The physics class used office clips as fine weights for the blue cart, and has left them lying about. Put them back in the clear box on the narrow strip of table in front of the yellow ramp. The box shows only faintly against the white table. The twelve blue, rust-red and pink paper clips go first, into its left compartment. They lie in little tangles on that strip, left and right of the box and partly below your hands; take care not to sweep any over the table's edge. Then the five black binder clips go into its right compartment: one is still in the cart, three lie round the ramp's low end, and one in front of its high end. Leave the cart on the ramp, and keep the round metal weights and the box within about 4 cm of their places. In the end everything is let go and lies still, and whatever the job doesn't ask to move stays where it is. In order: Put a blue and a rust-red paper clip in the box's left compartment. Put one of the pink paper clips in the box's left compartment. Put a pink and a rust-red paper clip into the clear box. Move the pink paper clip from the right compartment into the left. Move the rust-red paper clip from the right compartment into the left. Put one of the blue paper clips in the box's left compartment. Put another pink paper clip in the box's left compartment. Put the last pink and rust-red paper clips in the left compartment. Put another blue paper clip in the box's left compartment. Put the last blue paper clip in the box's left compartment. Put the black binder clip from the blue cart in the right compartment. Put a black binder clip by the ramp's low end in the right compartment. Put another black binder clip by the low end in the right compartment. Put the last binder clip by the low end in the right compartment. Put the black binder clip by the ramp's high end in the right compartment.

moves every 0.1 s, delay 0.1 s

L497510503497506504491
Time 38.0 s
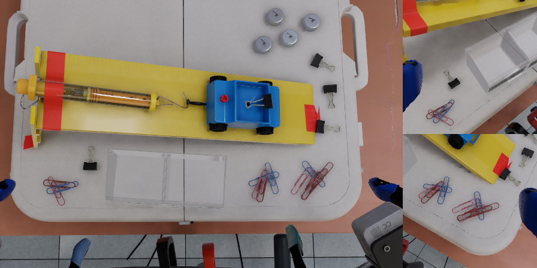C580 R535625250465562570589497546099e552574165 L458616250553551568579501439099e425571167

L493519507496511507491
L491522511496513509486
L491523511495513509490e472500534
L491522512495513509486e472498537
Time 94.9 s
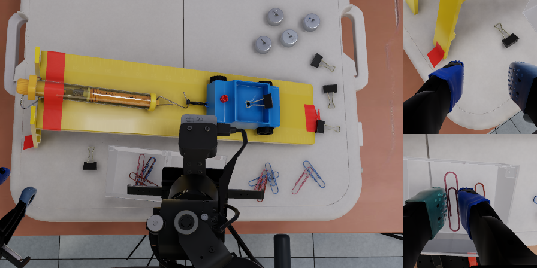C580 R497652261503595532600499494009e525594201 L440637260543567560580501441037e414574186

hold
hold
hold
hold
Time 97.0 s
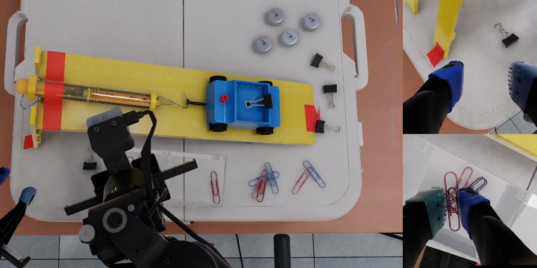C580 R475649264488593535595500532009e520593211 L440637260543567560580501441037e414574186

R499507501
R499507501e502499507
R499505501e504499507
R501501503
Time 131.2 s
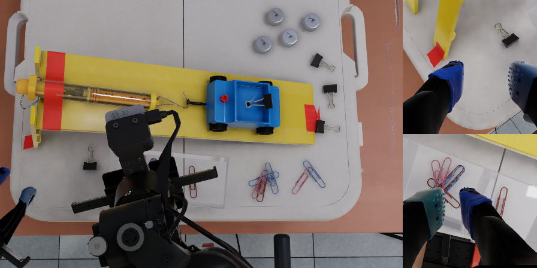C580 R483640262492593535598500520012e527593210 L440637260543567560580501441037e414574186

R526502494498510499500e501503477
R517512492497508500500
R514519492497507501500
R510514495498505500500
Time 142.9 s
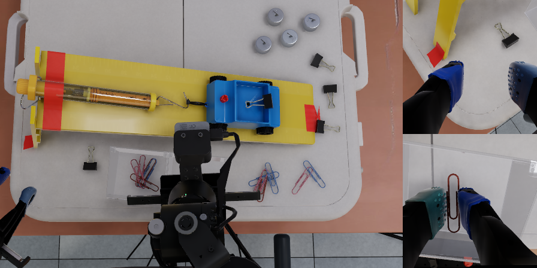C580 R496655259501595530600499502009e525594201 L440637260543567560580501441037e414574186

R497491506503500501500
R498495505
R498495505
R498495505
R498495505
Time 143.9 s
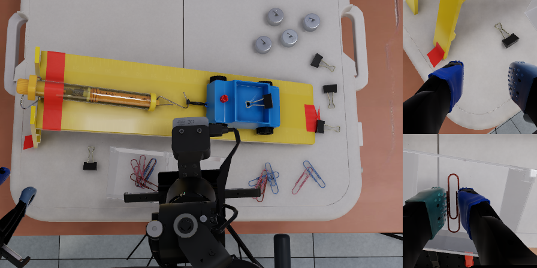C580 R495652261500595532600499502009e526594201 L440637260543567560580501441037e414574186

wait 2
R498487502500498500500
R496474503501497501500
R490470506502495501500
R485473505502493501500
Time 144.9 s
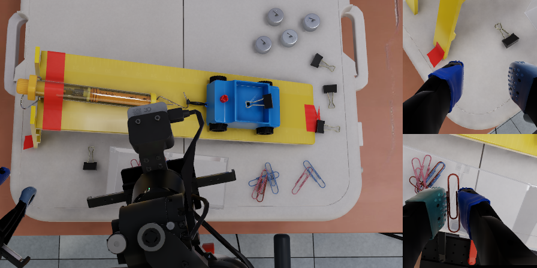C580 R484640263493593535598500518009e525594205 L440637260543567560580501441037e414574186

R481505501501492500500
R489510500499496500500
R492515501499497500500
R493517499e499499509
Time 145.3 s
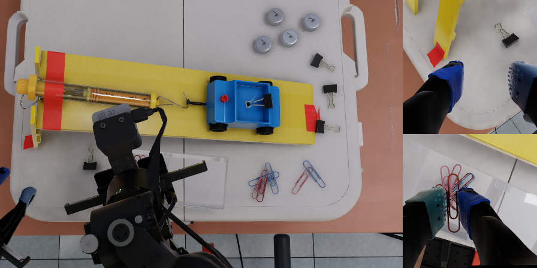C580 R477643263489593536596500528009e521593207 L440637260543567560580501441037e414574186

R496510499e503499509
R500507501501498499500
R501509502
R501511500
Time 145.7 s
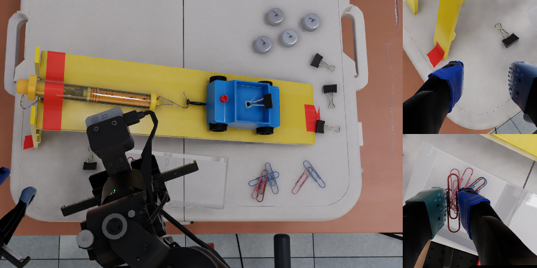C580 R475646263488593536595501530009e521593210 L440637260543567560580501441037e414574186

R500509499
R499508499499499500500
R498508500e502499507
R499508500499499500500e503499508
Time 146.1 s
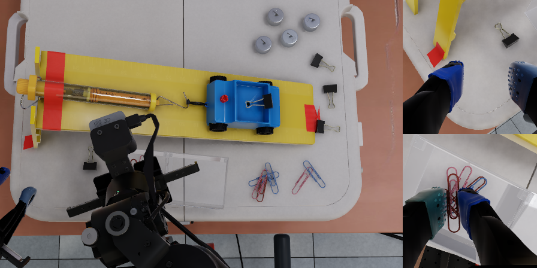C580 R475650263488593535595500532009e520593210 L440637260543567560580501441037e414574186

R501504502
R503502501
R502501500
R502501500
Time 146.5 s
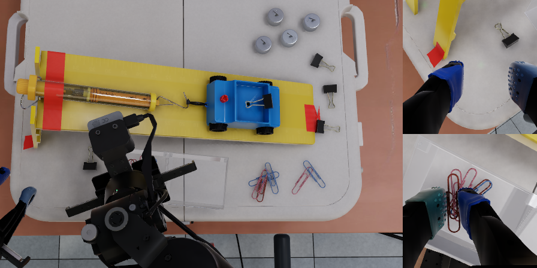C580 R474651263487593535595501533009e521592212 L440637260543567560580501441037e414574186

R502501500
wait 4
R500500500500500500508
R500500500500500500508
R500500500500499500505
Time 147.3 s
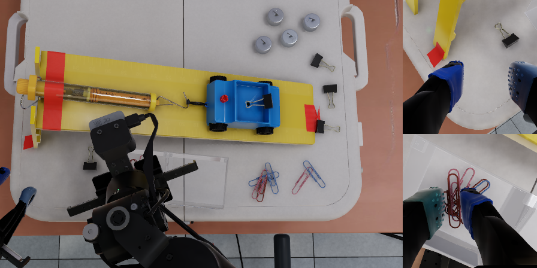C580 R474651263487593535595501533014e521592212 L440637260543567560580501441037e414574186

hold
hold
hold
R502480500
R505460500
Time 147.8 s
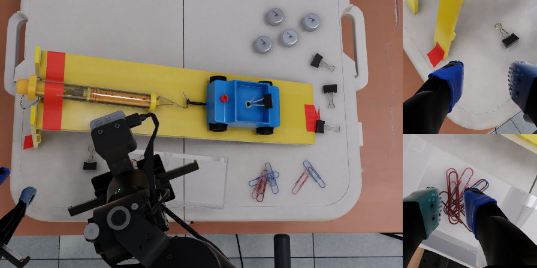C580 R475652263488593535595500533016e521592212 L440637260543567560580501441037e414574186

R517467504503497501505
R529484504503495501505
R535497500501496499500
R535499500501497500505
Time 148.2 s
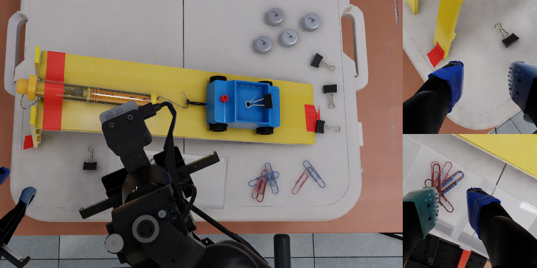C580 R483640264486593535593500537021e531593211 L440637260543567560580501441037e414574186

R536500500500497501505
R536500500501497500500
R536500500501497500505
R537500500501496500505
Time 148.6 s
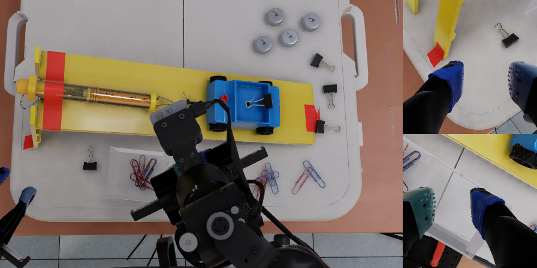C580 R495640264484592535591500542025e542592209 L440637260543567560580501441037e414574186

R537500501501497499500
R536500500501497499505
R536500500501497500500
R536501500500497500500
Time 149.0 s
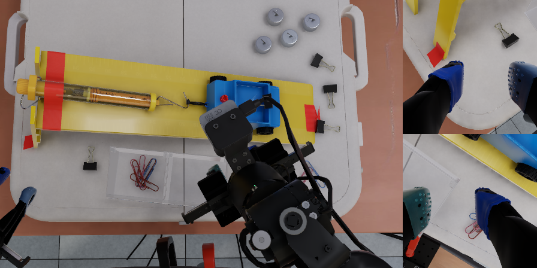C580 R510640264481592535588500548033e553587205 L440637260543567560580501441037e414574186

R536501500500497499505
R538501501501497499500e518488489
R537501500501497499500e516489490
R536508499500497500500
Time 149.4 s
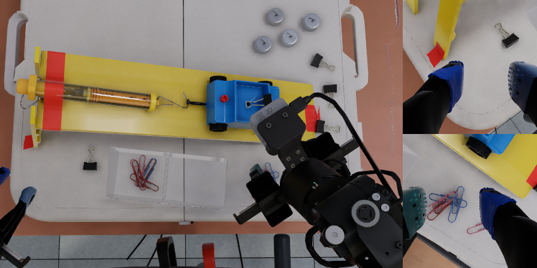C580 R523640264478591535585500553039e561583202 L440637260543567560580501441037e414574186

R534514499500496500500
R532515498500497499500
R519517498
R508518498499499499500
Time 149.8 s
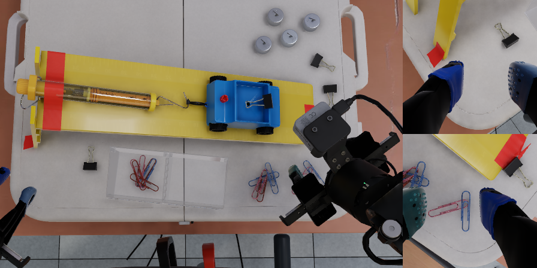C580 R535644265476590535582499557039e565579200 L440637260543567560580501441037e414574186

R501517499
R498514500500499500500
R498511500
R498509499500499501500
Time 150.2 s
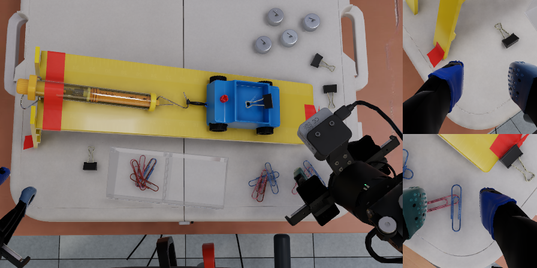C580 R537650264477591535582499558039e564580201 L440637260543567560580501441037e414574186

R499508500
R500508500
R499508500500499500500
R498506500
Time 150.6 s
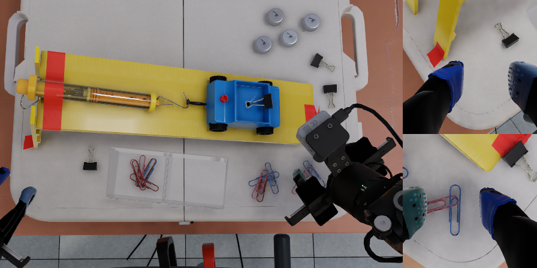C580 R537653264476591535581499558039e563581202 L440637260543567560580501441037e414574186

R498503500
R498501500
R498501500
hold
hold
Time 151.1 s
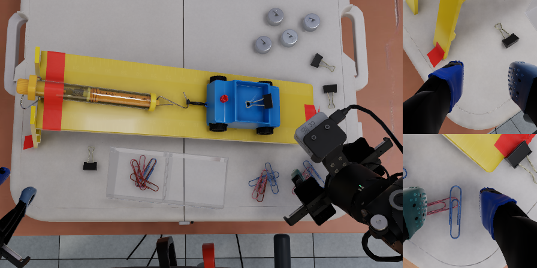C580 R537655264476591534581499559039e562582202 L440637260543567560580501441037e414574186

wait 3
R504503495500501500492
R507506491500503500492
R507506490
R509506490499502499488
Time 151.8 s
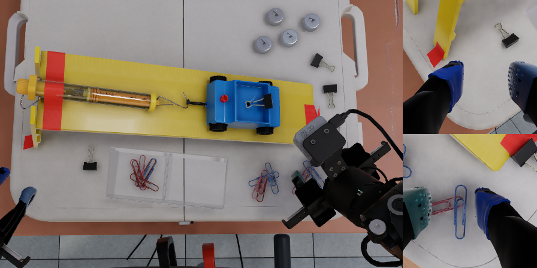C580 R536656262475590535581500559031e562582201 L440637260543567560580501441037e414574186

R509504493500502499488
R510505492499503499494
R508504493
R506505496
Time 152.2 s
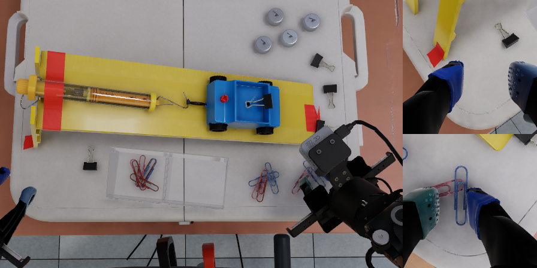C580 R538657260476591535582500557020e563581200 L440637260543567560580501441037e414574186

R504506498
R503506499
R501506499
R501506497
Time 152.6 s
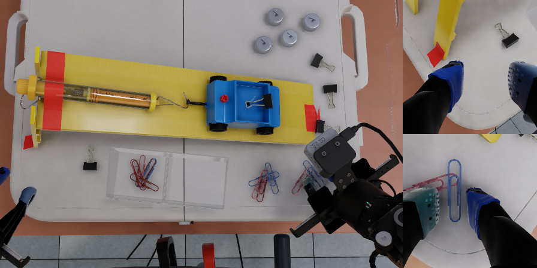C580 R540659260476590536583500556020e562582200 L440637260543567560580501441037e414574186

R502505496
R502505495
R502505494
R502505494
R502505494
R502505494
R502505494
R502505494
R502505494
R502505494498501499489
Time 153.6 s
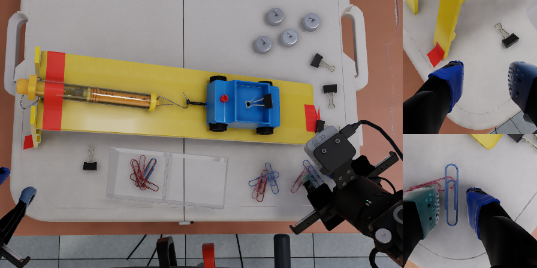C580 R539658261475590537583500556020e562582200 L440637260543567560580501441037e414574186

R502505494498501499489
R503505494497501499494
R503505494497500499500
R503505494
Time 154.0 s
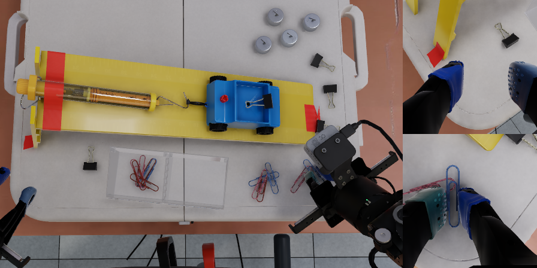C580 R539658261475589537583500556009e562582200 L440637260543567560580501441037e414574186

R503504494
R502497493
R503490493
R502482496
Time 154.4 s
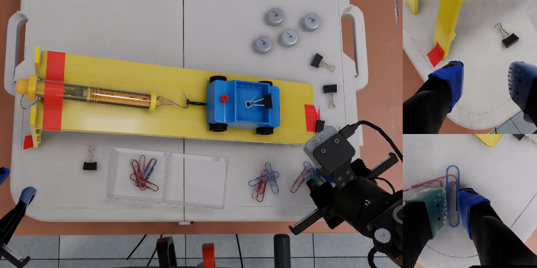C580 R539658259476591535583501556009e563581200 L440637260543567560580501441037e414574186

R502477502
R501484503
R501493502
R500498501
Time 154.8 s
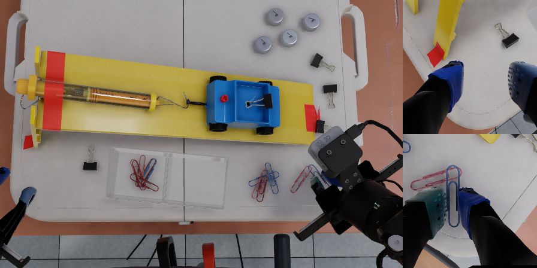C580 R540653259476591534583501556009e565579198 L440637260543567560580501441037e414574186

R501498501
R501498501
R500498501
R500498502
R500498501
hold
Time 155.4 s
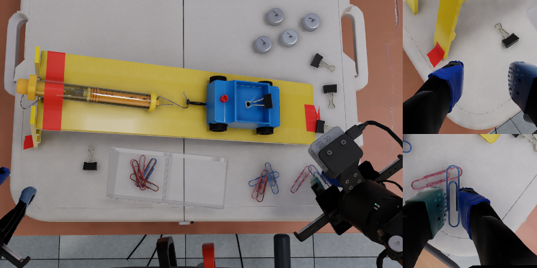C580 R540653259476591534583501556009e566579198 L440637260543567560580501441037e414574186

hold
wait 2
R497478500
R493456500499499499500
R480464503501497499500
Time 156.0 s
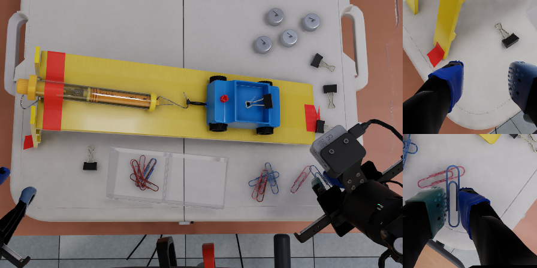C580 R539650258476591533584501555009e567578197 L440637260543567560580501441037e414574186

R469483503501497499500
R461493500
R458494503500498502500
R458496504500497501500
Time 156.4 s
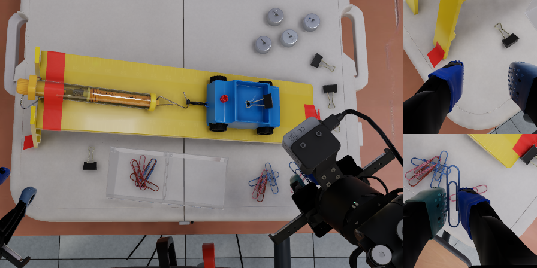C580 R529640259478592533583500556009e566579198 L440637260543567560580501441037e414574186

R458498504
R472498503
R473498502
R469499503
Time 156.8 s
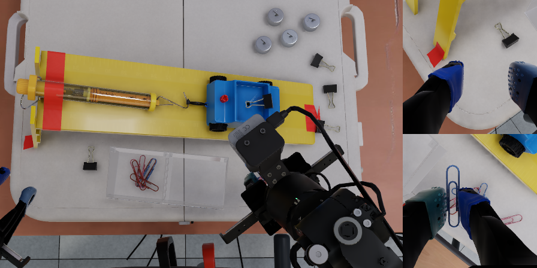C580 R516639260477592532582500558009e559584201 L440637260543567560580501441037e414574186

R458499502499498501500
R473499502
R474499503
R470501503500499499500
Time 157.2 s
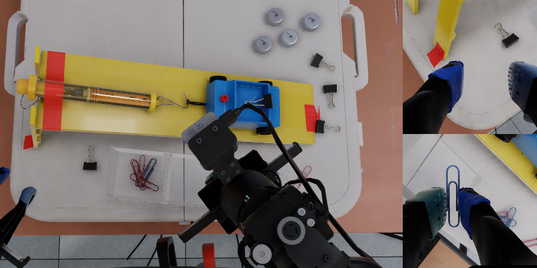C580 R504639261477592531581500559009e551588205 L440637260543567560580501441037e414574186

R459500502
R474499502e478507505
R474499502e477506505
R469500501499499499500
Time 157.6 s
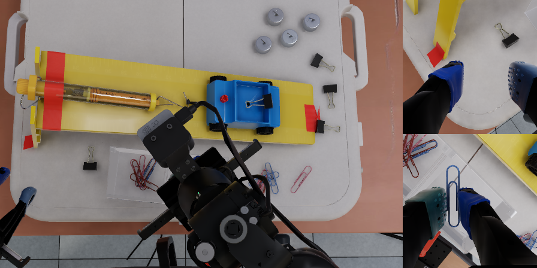C580 R493639262477592531580500559009e542591208 L440637260543567560580501441037e414574186

R460500500
R474499502
R479506502500498500500
R480512502
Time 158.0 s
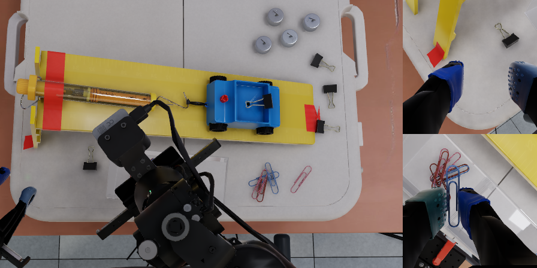C580 R482639262476592530580501560009e534593211 L440637260543567560580501441037e414574186

R476511501
R483507501
R492509501e497498509
R498511501e502498509
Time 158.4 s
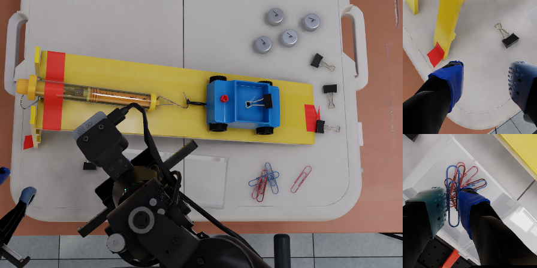C580 R475643262476593529580501561009e528593213 L440637260543567560580501441037e414574186

R502511502
R502510502
R500509501
R499508500
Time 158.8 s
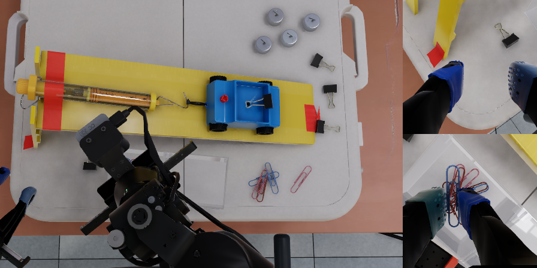C580 R475648262477593530580500560009e529592215 L440637260543567560580501441037e414574186

R498507500
R498507500e501498508
R498504500e502497509
R501501503
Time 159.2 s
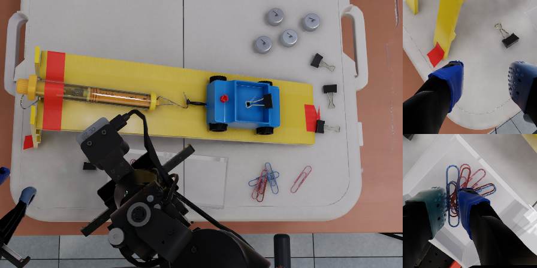C580 R474650262476593529579502561009e528592215 L440637260543567560580501441037e414574186

R502501503
hold
hold
hold
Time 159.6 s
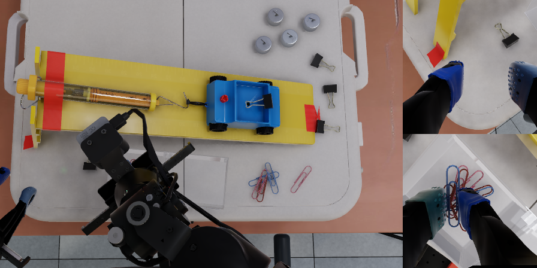C580 R474650262477593529579501561009e529592216 L440637260543567560580501441037e414574186

hold
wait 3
R500500500500499500508
R500500500500499500508
R500500500500500500505
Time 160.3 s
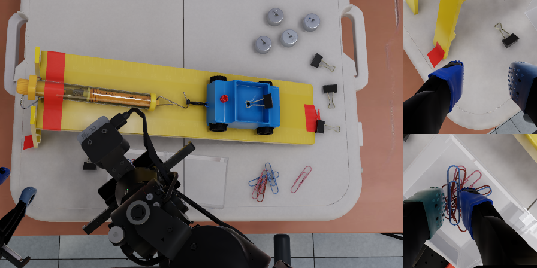C580 R475651262477593530579500561011e529592217 L440637260543567560580501441037e414574186

hold
hold
hold
R504481500499503500500
R507462499499506500500
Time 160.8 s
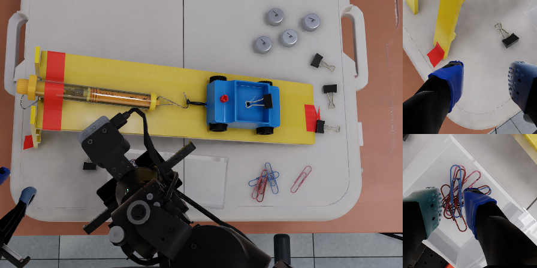C580 R475650262478593529579500561016e529592216 L440637260543567560580501441037e414574186

R514468501501511501500
R523485501502516501500
R533498497500518500507
R533500494499518500507
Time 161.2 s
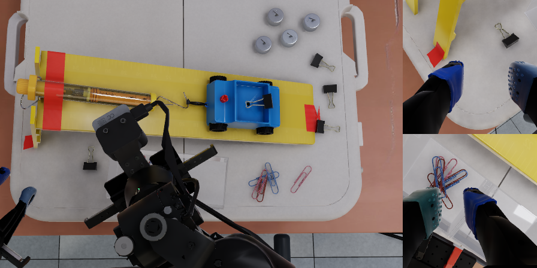C580 R482640263483593533589500546018e535592214 L440637260543567560580501441037e414574186

R534500496499518500507
R534501496499518500500
R535501496499518500505e504503472
R534500495499518500500e499503469
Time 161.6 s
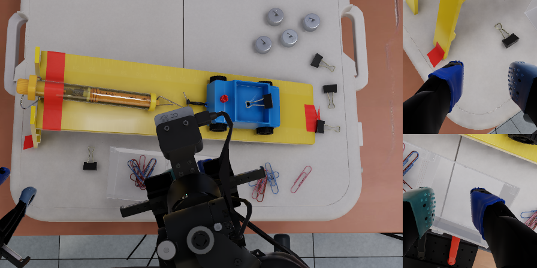C580 R496640262492593537598499522026e540592208 L440637260543567560580501441037e414574186

R532501492498519502505
R531501493498518502500
R534501495499518500505
R535500496500519500500e491501477
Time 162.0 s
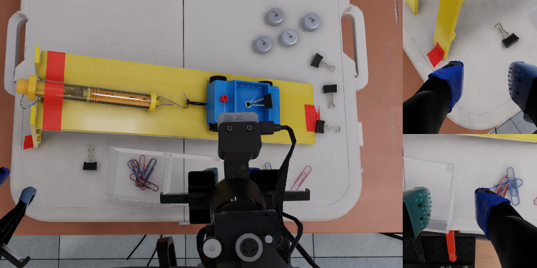C580 R508641260499593536600501500032e541592200 L440637260543567560580501441037e414574186

R534500496500518500500e486502476
R531501493498519502500
R530502494498519501506
R531502496499519500506e486501488
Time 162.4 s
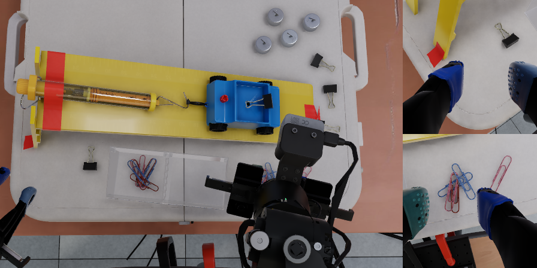C580 R522641259509593535597500475035e539592192 L440637260543567560580501441037e414574186

R526510496500518500505e477502490
R518518495499518502500
R509516494498511502500
R504514497499508501500
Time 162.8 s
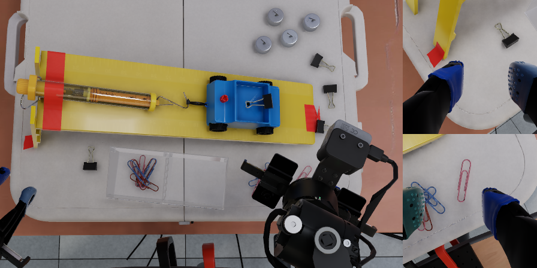C580 R533644258518593531587500450042e532593189 L440637260543567560580501441037e414574186

R500515499500507500500e480501501
R499515498499506501500e479501502
R498512499499505502500
R500509500500505500500
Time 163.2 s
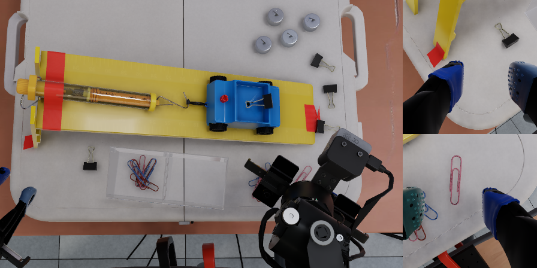C580 R534650257520594529582500443042e527593190 L440637260543567560580501441037e414574186

R499508500500504500500
R498508500499503501500
R500507500500504501500
R500507500500504500500
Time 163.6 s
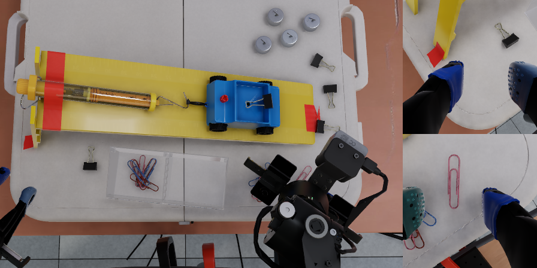C580 R534654258522594528580500439042e525593191 L440637260543567560580501441037e414574186

R500505499
hold
hold
hold
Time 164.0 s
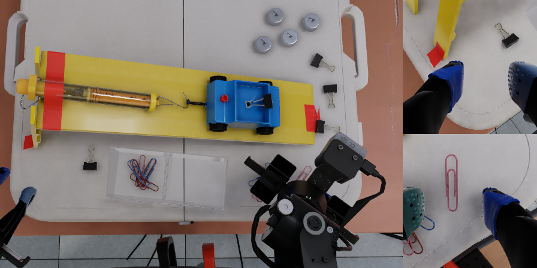C580 R534655257523594527578499438042e524593192 L440637260543567560580501441037e414574186

hold
R499505502500501501480
R499510503500501501480
R499509502500500500489
R499507501
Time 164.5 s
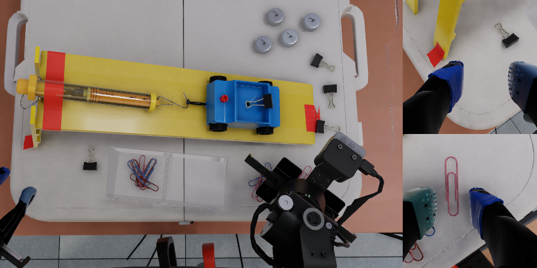C580 R534657258523594527577499436023e524594193 L440637260543567560580501441037e414574186

R499505500
R499504500
R499505499
R499506498
